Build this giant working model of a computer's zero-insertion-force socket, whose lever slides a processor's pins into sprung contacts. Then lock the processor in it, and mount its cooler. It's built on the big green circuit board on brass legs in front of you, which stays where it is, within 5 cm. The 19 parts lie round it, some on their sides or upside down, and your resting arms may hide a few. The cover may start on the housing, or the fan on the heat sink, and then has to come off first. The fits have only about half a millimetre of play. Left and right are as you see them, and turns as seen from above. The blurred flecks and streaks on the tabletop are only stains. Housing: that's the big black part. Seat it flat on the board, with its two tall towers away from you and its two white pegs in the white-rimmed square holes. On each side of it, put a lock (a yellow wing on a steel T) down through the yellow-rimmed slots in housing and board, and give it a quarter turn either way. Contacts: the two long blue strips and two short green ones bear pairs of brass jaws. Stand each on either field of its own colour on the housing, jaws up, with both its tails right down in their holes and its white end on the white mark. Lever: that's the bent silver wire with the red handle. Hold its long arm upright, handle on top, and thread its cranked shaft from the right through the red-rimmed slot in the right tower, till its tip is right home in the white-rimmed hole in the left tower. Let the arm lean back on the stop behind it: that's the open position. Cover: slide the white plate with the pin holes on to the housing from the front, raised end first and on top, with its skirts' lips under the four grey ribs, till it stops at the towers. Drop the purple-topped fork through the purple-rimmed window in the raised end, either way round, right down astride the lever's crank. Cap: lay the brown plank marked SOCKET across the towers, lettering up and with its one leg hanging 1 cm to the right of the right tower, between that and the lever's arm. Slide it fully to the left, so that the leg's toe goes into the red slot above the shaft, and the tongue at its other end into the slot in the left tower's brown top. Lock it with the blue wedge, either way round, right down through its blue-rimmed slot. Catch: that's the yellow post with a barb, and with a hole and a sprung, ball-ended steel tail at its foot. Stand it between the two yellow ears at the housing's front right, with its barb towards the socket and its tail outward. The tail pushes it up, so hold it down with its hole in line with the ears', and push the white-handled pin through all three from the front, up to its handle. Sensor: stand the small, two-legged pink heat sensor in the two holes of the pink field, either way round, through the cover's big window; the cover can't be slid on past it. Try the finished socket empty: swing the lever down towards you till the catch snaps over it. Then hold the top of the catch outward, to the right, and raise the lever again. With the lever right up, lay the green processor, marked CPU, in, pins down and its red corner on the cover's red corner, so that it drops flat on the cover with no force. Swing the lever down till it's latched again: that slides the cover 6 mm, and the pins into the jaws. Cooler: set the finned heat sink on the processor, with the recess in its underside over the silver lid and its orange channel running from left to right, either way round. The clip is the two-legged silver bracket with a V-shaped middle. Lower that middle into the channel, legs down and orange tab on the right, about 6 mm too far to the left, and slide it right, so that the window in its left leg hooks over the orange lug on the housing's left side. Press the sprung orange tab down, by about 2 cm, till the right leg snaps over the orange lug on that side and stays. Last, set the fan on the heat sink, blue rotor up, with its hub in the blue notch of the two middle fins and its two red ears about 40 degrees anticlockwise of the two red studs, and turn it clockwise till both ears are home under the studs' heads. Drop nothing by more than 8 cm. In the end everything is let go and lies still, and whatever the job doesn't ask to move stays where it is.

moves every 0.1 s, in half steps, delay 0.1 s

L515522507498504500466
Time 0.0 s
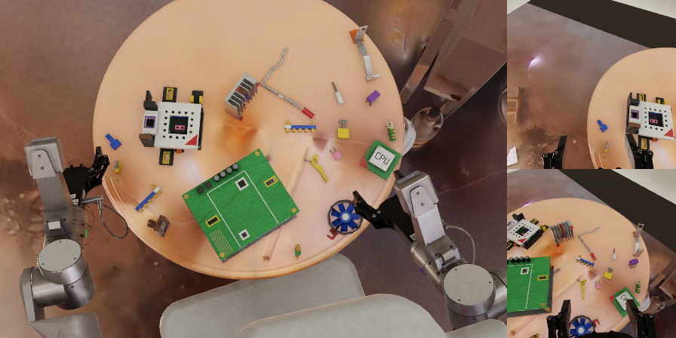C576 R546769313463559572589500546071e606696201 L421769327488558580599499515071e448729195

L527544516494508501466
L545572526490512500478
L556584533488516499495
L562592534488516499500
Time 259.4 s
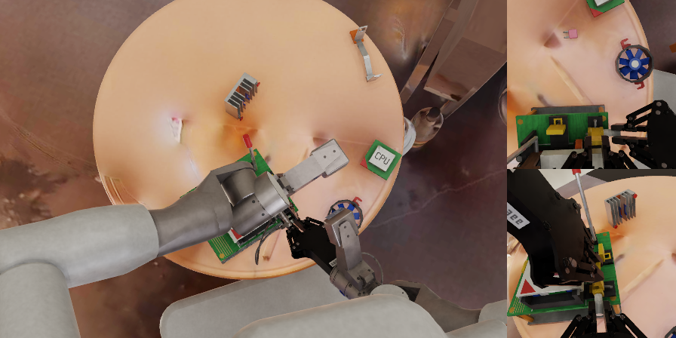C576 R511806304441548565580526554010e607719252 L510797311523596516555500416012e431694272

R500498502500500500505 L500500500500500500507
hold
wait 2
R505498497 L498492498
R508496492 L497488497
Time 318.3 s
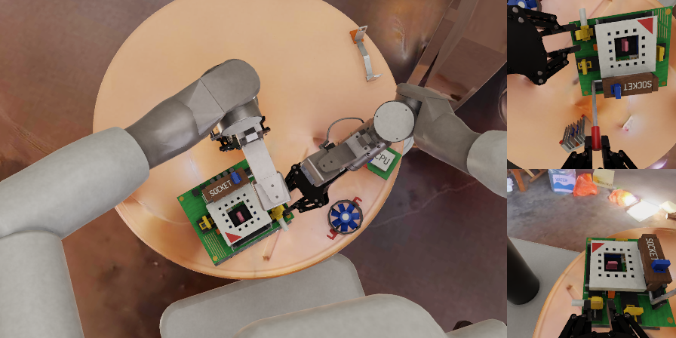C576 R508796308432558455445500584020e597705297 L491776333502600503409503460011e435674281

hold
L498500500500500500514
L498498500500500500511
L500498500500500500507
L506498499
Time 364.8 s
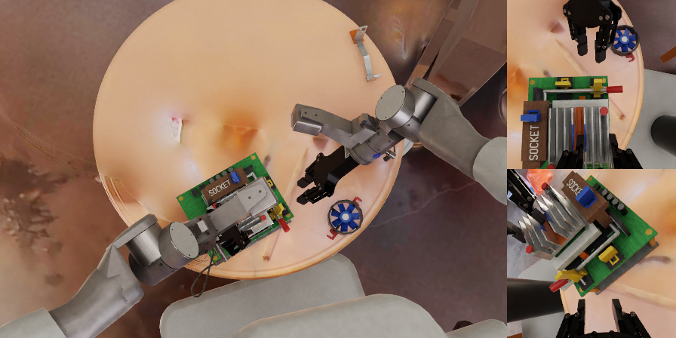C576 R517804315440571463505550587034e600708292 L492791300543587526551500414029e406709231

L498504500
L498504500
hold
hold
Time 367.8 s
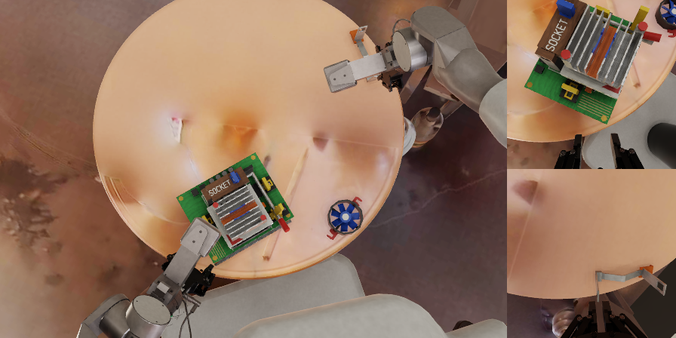C576 R557806376493598519472480594009e595697305 L472800284528586542583500445035e403707204

hold
hold
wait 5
R502504502
R502510502
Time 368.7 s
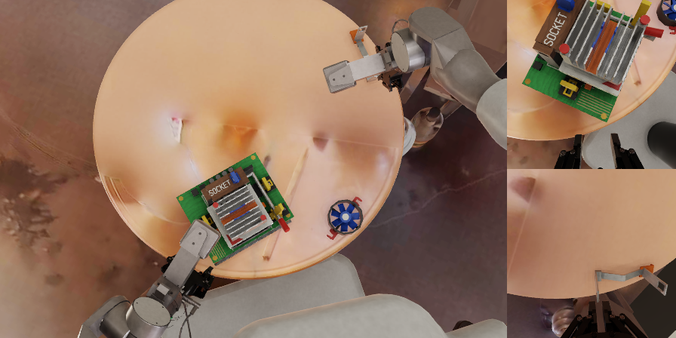C576 R557807376494598519472480594009e594697305 L472800283528586542583500445035e403707204

R500510502
R498512500
R498512500
R498512500
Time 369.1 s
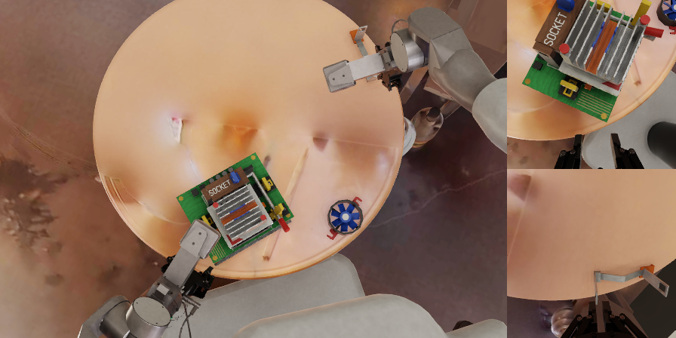C576 R557808377494598519473480594009e592698305 L472801283528586542583500445035e403707204

R500512500
R500514500
R500512500498500500500
R498512500
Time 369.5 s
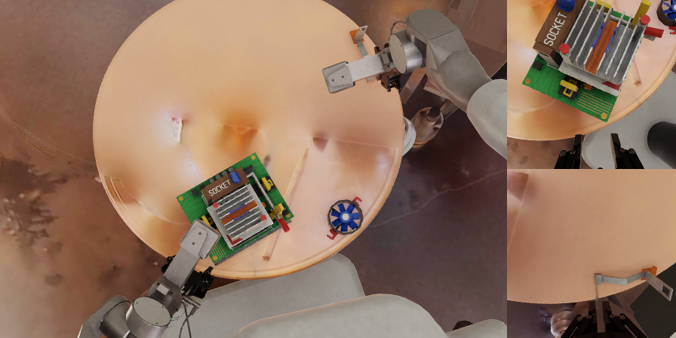C576 R557811378494598519473480594009e590699305 L472801283528586542583500445035e403707204

R498512500
R498512500
R498512500
R498514500
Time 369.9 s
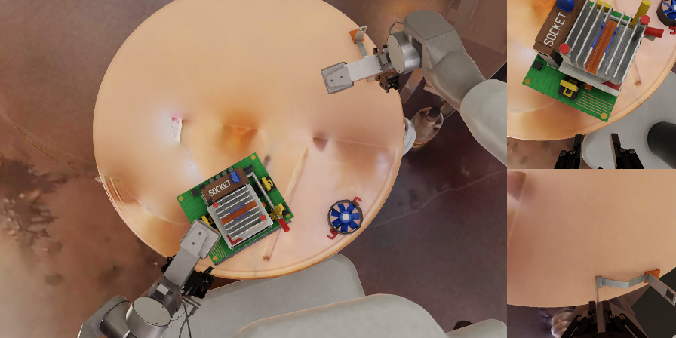C576 R557813378495598519473481594009e587700305 L472801283528586542583500445035e403707204

R500512500
R500512500
R500512500
R498510500
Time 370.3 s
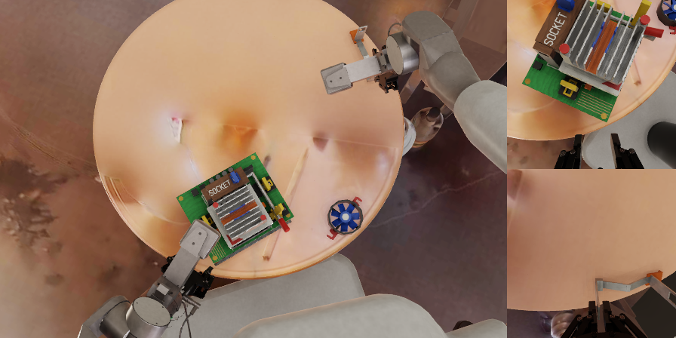C576 R557815378495598519473481594009e584701306 L472801283528586542583500445035e403707204

R498508500
R498506500
hold
hold
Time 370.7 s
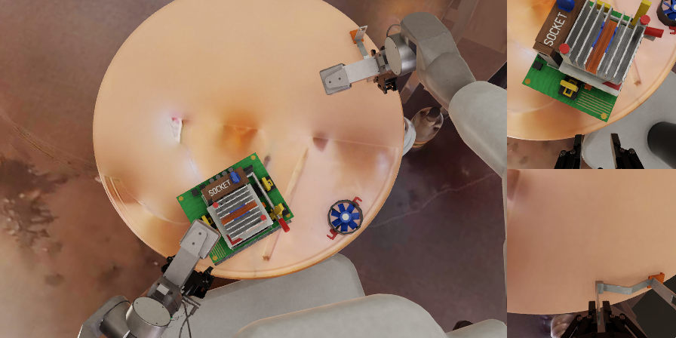C576 R557816379495598519473481594009e582702306 L472801283528586542583500445035e403707204

hold
R500500498500500500491
R500502498500500500491
hold
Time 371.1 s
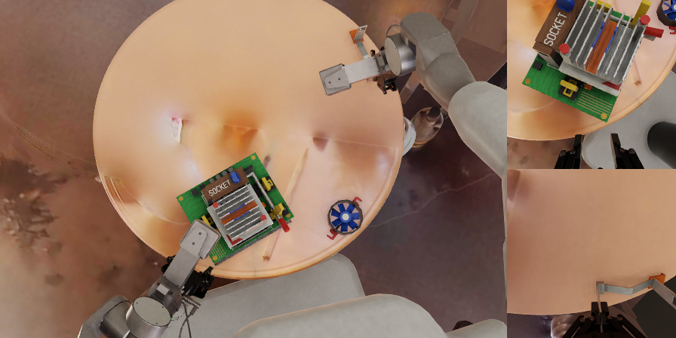C576 R557816378495598519473481594003e582702306 L472801283528586542583500445035e403707204

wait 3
R502494500 L501490515497494485495
R502488500 L501480531494488470495
R502480500 L488466555495480460500
R500476502 L487458567493476449500
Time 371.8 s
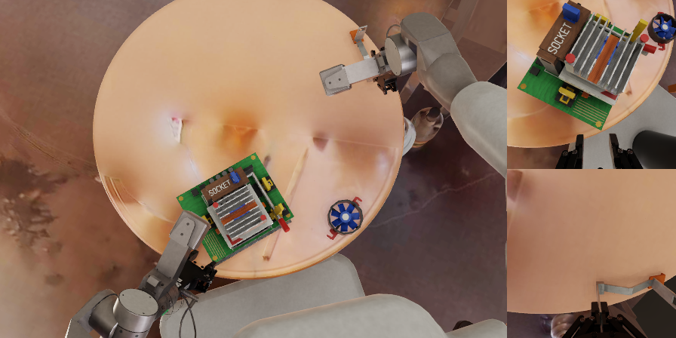C576 R557816378495598518472481594003e584701306 L474798286539582541585484450031e402706204

R499468504 L485456570494474445500
R499460504 L483458570493474447500
R475458490499502514498 L485458568491474447500
R449460479498506528498 L488456571492474445500
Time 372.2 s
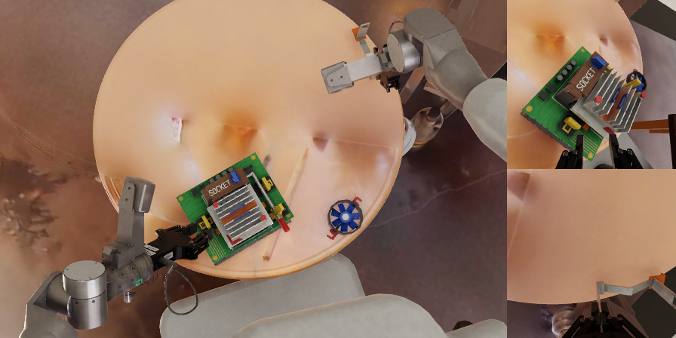C576 R556810377494598518473481594003e590699305 L474789299562564545578447467031e402706205

R427456459495508542498 L491458570492474445500
R416448447493510550498 L491460568492474445500e532536513
R410442443493510552498 L492458566490476443500e537540516
R408444443493508552498 L492458566490474443500
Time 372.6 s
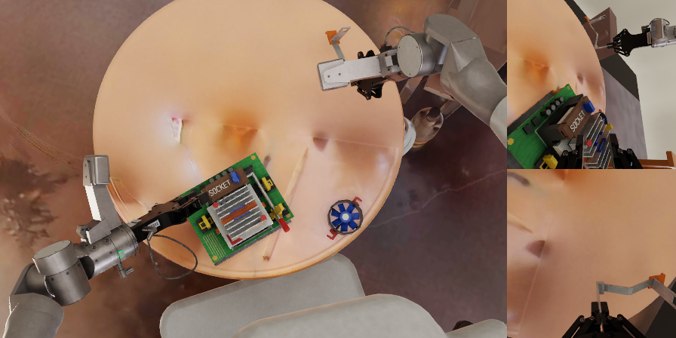C576 R540800369465592516485478596003e601698300 L473779312576538554553417484031e406711208

R408444443493508552498 L492460566490474444500
R411444441493510552498 L496458565490476443500
R411444441493510552498e523526452 L495462560491478447500
R411446439493510552498e515532452 L496466554492480453500
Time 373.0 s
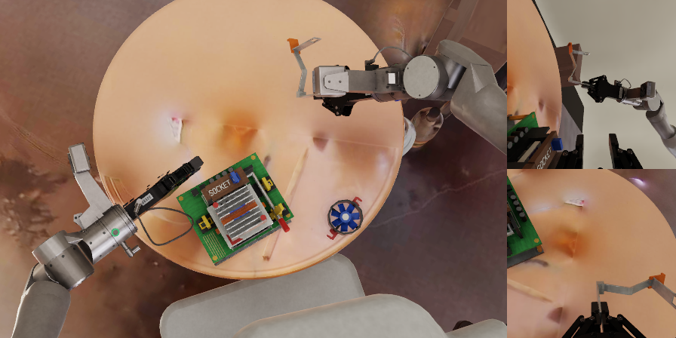C576 R521789358434574515500480598003e608700293 L473770325575510565515401498031e414718213

R409446439493510552498 L497474540495484466500
R406446436493508552498 L498480528497488477500
R405444438490510553498 L497490514499494487500
R405444438490510553498 L499498504
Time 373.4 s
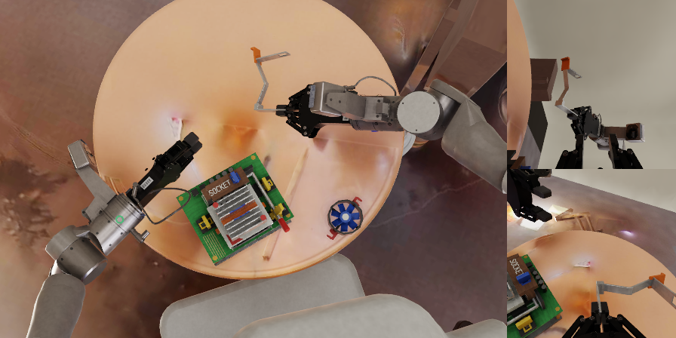C576 R502777346413545518513487598003e609706285 L472765332568496573493400501031e420722216

R412450442494508548498
R421454448492508543498
R442466465493506533498
R460476477495504523498e471530473
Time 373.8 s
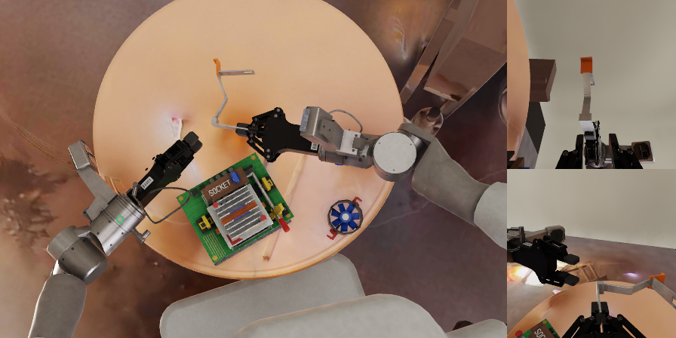C576 R486767335404516521521497598003e603714278 L472765332568496573492400502031e421722216

R481488494498504510498e483518482
R494494499
R500496502
R499494504
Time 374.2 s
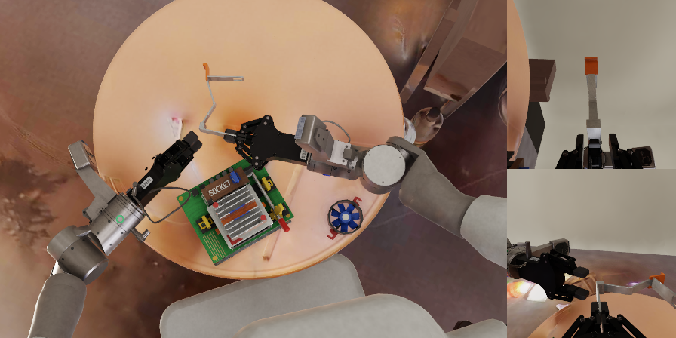C576 R482765333403510523523501597003e600718275 L472765332568495573492400501031e421722216

R499496504
R499496504
R501494504
R501494504
R499496504
R499496504
R501496504
R499496504
R499496504
R499496504
R499496504
R499496504
R500496502
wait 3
L503500505
L508502510498502500500
L507502506
L507502506
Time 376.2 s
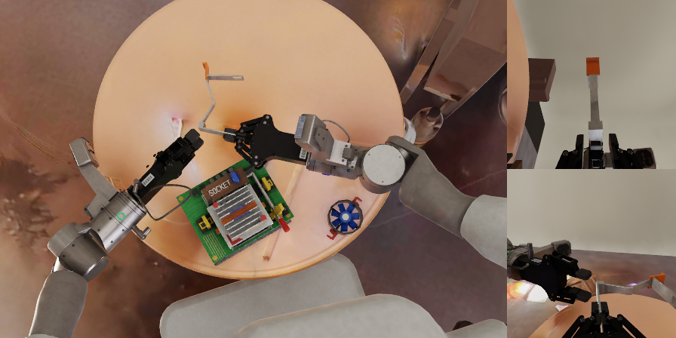C576 R482765333403510523523500597003e600718275 L473765333569495573491400502031e421722217

L508504508
L508502508
L507500508
L508502508
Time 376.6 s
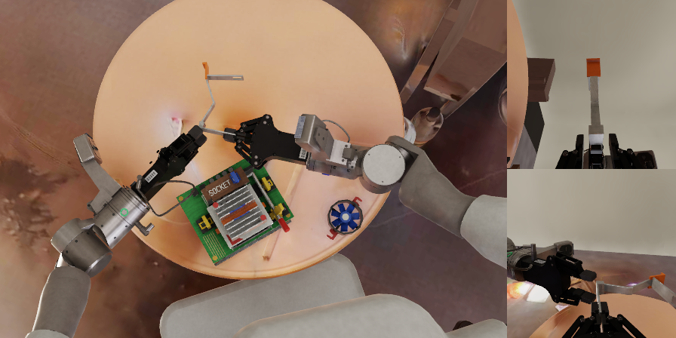C576 R482765333403510523523500597003e600718275 L474765335569495573491400502031e422723219

L510502508
L510502508
L507502508
L505502505
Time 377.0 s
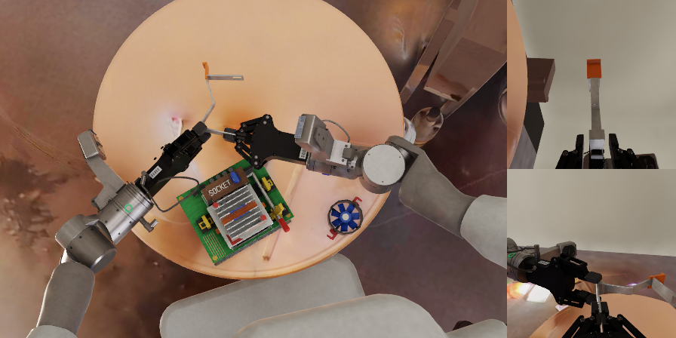C576 R482765333403510523523500597003e600718275 L476765337569495572491400502031e423723220

L503502503
hold
hold
hold
L500502500500500500476
